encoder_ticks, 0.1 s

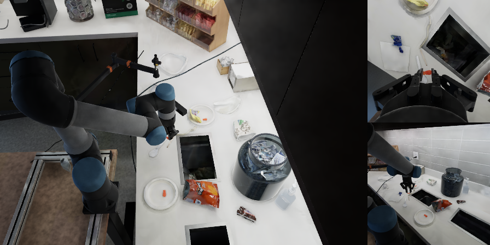R joints -159 -95 134 -130 -90 -19, 296 259 106, 0 1 -100, 65 -76 0, 24. Camera 327 -510 1128, 4 64 -77, 100 -4 1
241,973,3575,569,1025,1829,24

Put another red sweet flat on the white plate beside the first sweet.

23,822,3716,583,1025,1718,0
